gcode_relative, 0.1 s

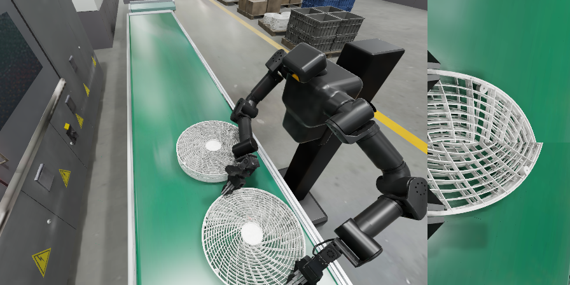R 450 143 61, 67 17 -72, 24 -97 -1, 7. L 340 585 61, 68 17 -72, 24 -97 0, 7. Camera 655 615 973, -20 -66 -72, -95 30 0

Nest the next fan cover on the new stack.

T1 G91 G1 X-0.2 Y-0.2 Z0.5 A0.0 B0.0 C0.0 S0.0
T2 G91 G1 X0.1 Y0.2 Z-0.6 A0.0 B0.0 C0.0 S0.0
